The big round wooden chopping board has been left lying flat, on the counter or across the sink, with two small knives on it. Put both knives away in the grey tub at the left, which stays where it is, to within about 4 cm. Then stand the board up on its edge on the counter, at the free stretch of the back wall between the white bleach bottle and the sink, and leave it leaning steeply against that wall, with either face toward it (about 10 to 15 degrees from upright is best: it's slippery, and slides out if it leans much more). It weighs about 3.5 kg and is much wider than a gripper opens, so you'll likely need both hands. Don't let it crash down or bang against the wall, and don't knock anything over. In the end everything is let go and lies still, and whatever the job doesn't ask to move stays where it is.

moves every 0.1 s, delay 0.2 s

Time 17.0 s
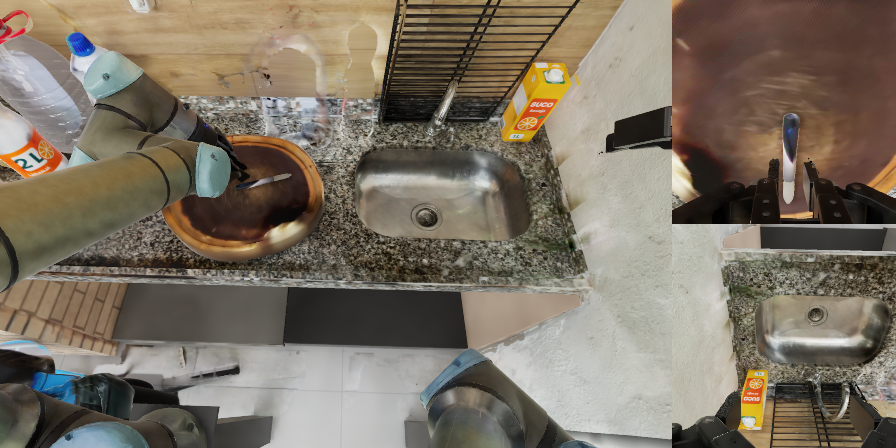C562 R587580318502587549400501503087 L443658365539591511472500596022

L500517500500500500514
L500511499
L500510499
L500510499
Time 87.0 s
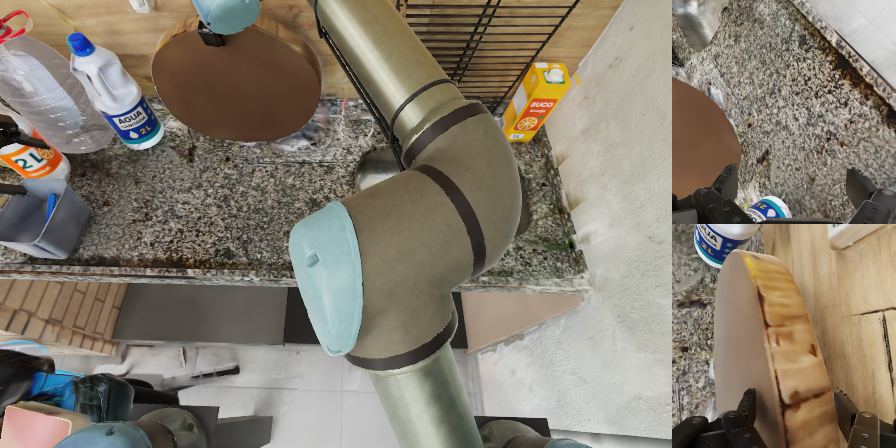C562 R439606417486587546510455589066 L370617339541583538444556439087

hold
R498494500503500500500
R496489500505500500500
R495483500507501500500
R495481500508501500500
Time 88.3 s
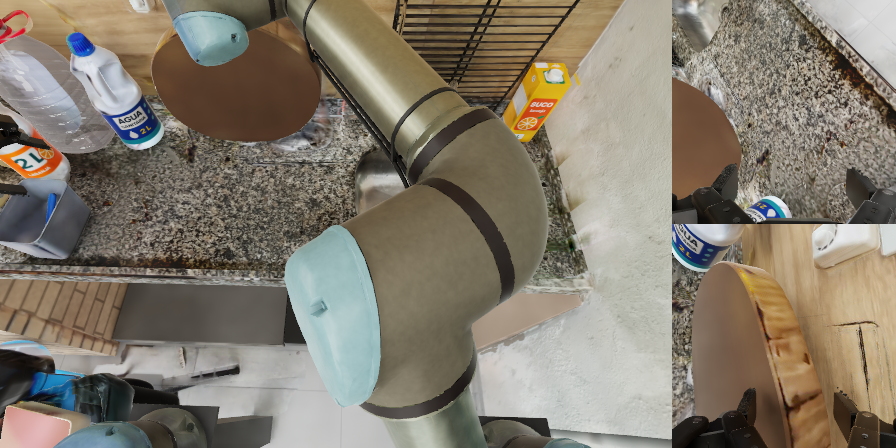C562 R437601413487578561512440579066 L370617339541583538444556439087

R500499493
R500498494
R500498494
R500498495
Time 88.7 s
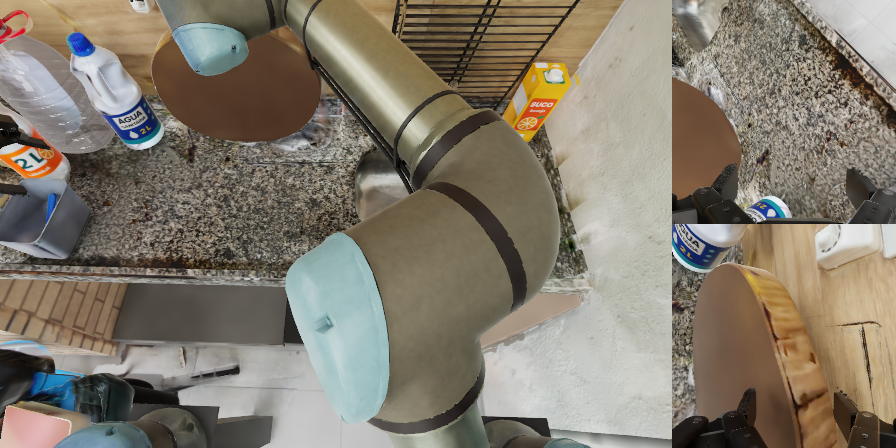C562 R437601411487578562512440579066 L370617339541583538444556439087

R500498496
R500498496
R500499497
R501500498
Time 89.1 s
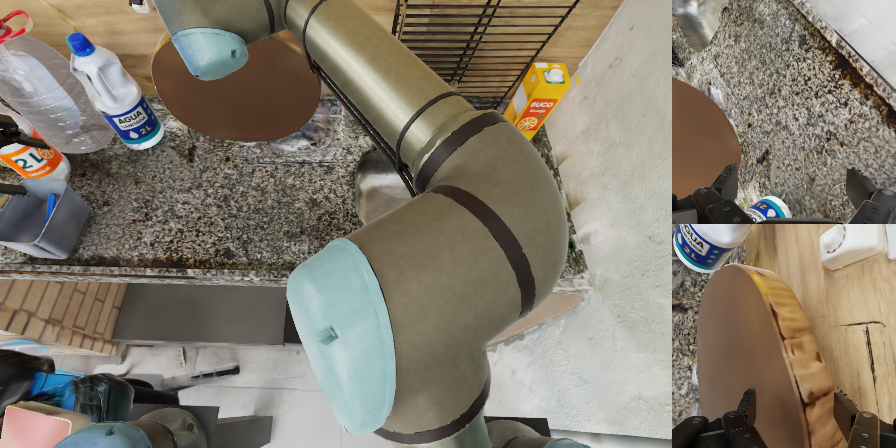C562 R437601410487578562512440579066 L370617339541583538444556439087

R501500499
R501500499
R500500499
R500500499
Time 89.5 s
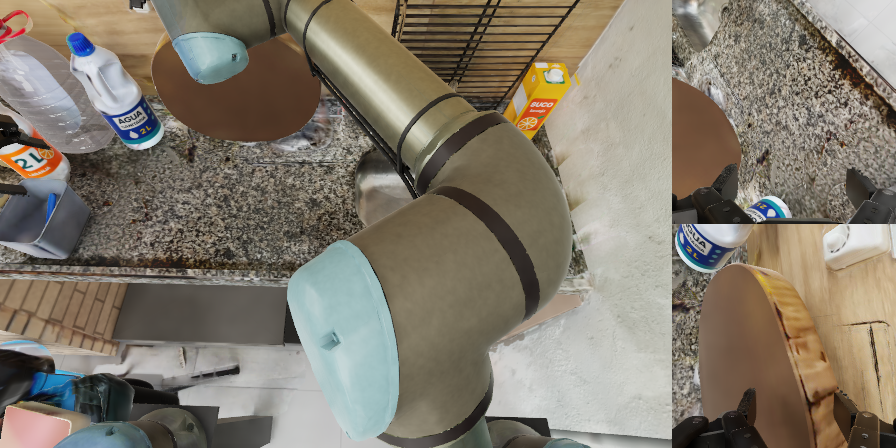C562 R437602409487578562512440579066 L370617339541583538444556439087

R500500499
hold
R501499500
R501500500
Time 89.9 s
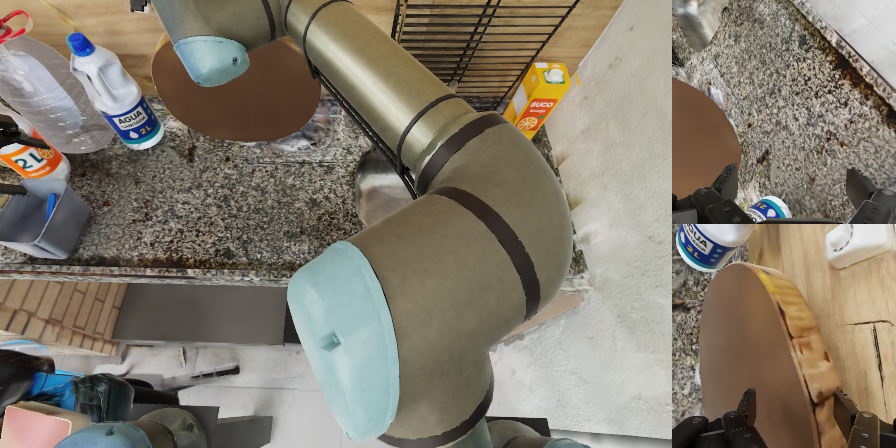C562 R437603409487578562512440579066 L370617339541583538444556439087

R501500500
R500500500
hold
hold
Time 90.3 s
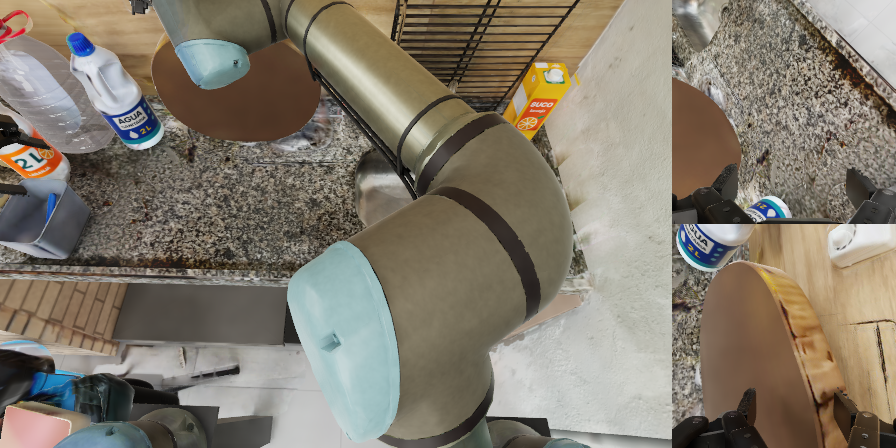C562 R437604409487578562512440579066 L370617339541583538444556439087

hold
hold
R501500500
R500501500
R500501500
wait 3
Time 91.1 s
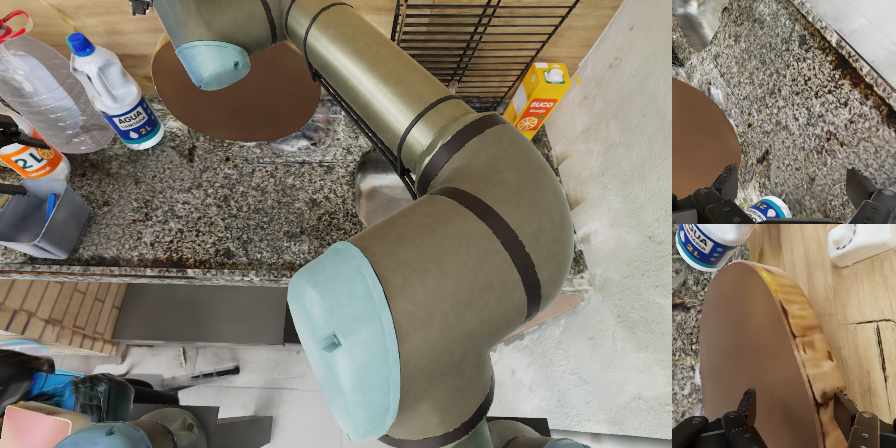C562 R437604409487578562512439579066 L370617339541583538444556439087

hold
R500501500
R500502500
R500503500
R500502500
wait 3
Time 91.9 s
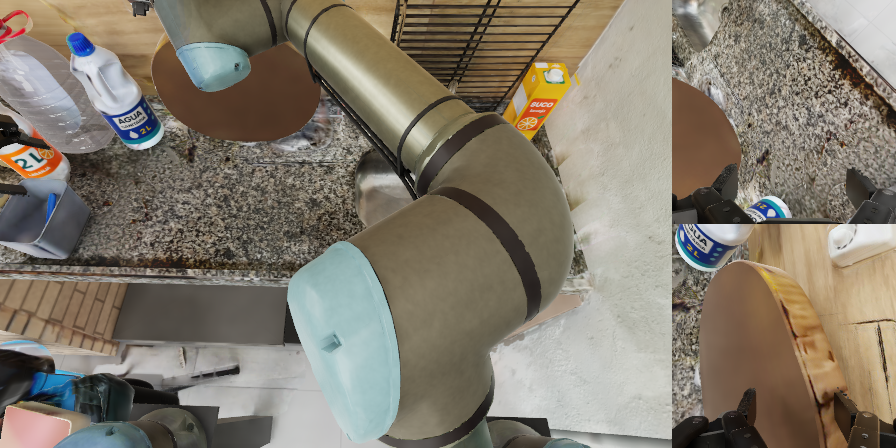C562 R437604409487577562512439578066 L370617339541583538444556439087

R500502500
R500503500
R500503500
R500502500
R500502500
R500502499
R500502499
R500502499
R500502500
R500502500
R500502499
R500502500
R500502500
R500502500
R500502500
R500502500
R500502504
R501502507
R501502511
R501502512
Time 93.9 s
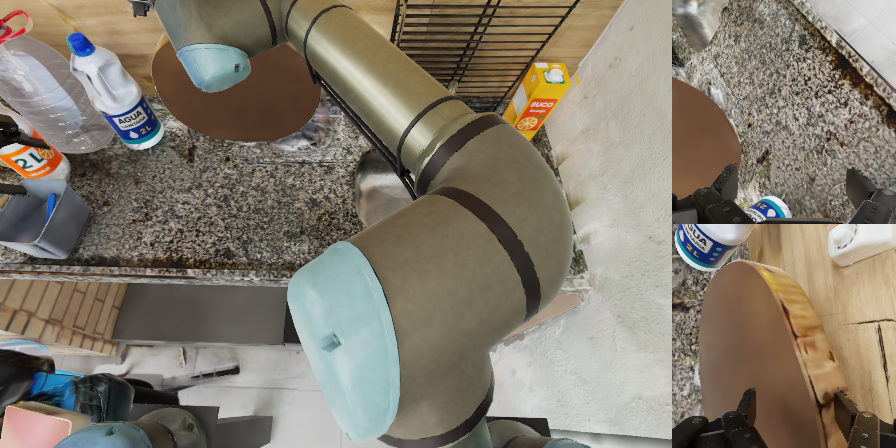C562 R436604410487577562512439578066 L370617339541583538444556439087

R501502512
R501502512
R501502511
R501502512
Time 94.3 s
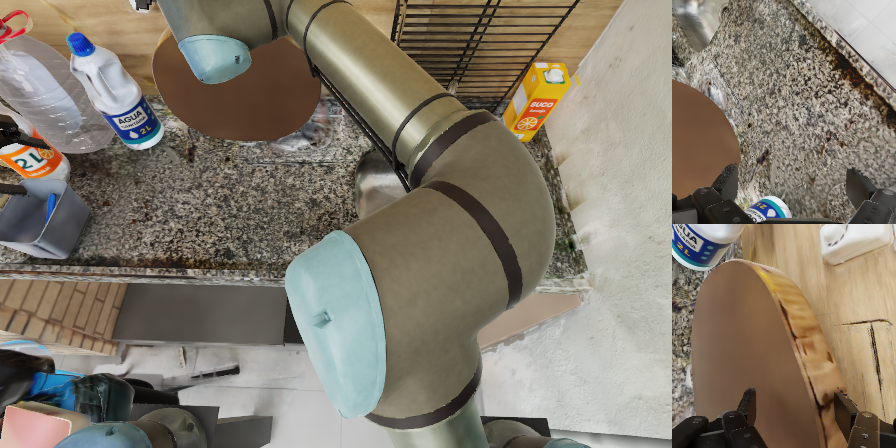C562 R437604414487577562512439578066 L370617339541583538444556439087

R501502512
R501503512
R501503512
R501503511
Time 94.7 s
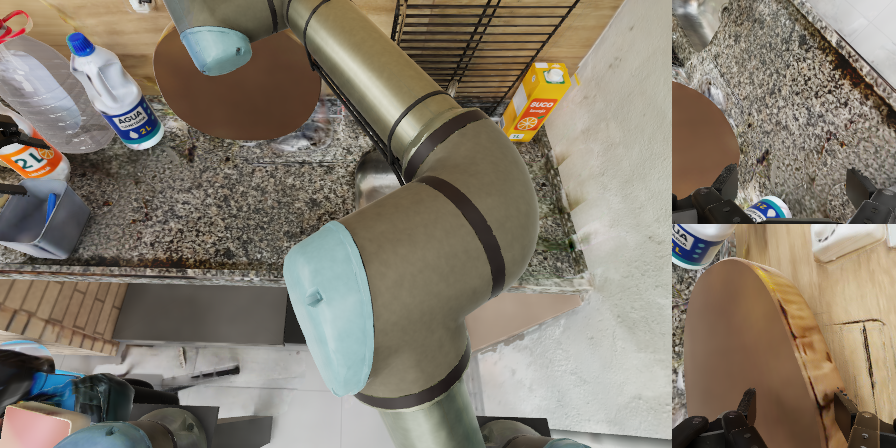C562 R437604418487577562512439578066 L370617339541583538444556439087

R501503510
R501503509
R501503508
R501503507
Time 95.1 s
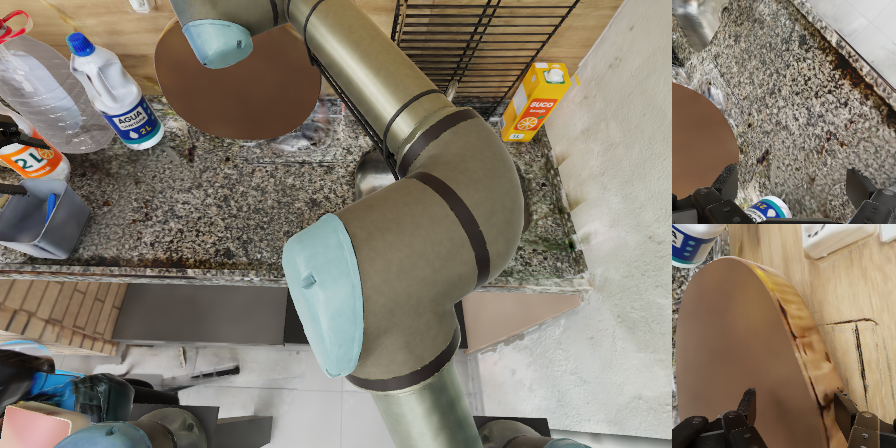C562 R437604421487577562512439578066 L370617339541583538444556439087

R501503506
R501503506
R501503506
R501503506
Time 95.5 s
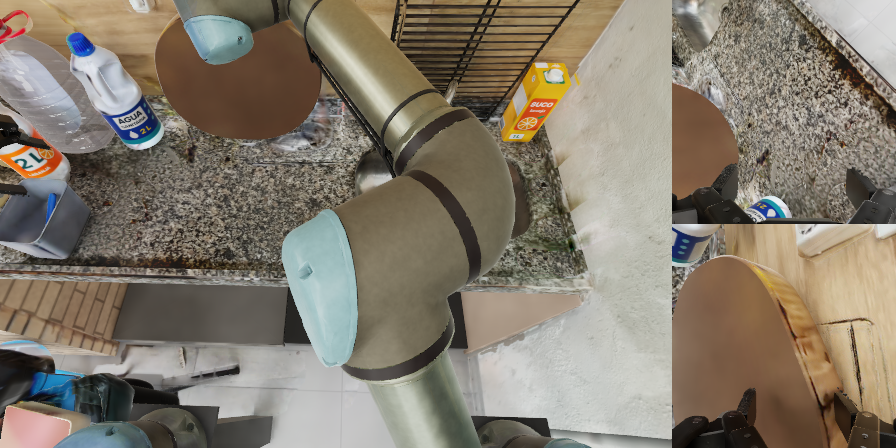C562 R437605424487577562512439578066 L370617339541583538444556439087

R501503505
R501503504
R501502503
R501502502
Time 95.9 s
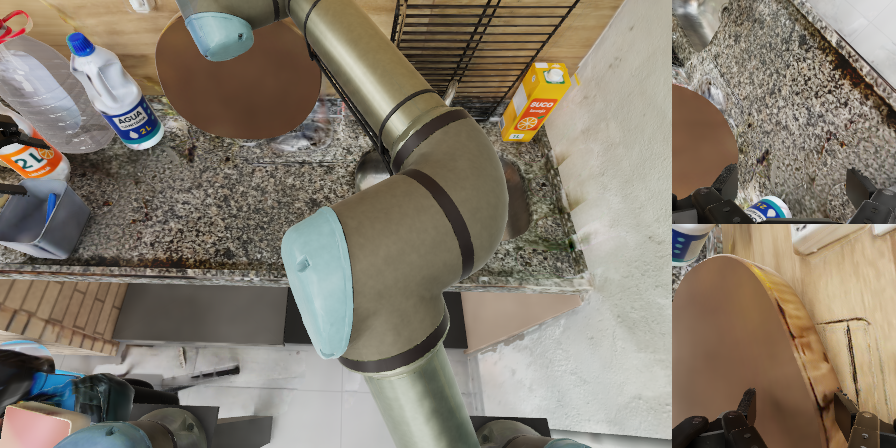C562 R437605425487577562512439578066 L370617339541583538444556439087

R501497502
R501492503
R500487500
R500485497
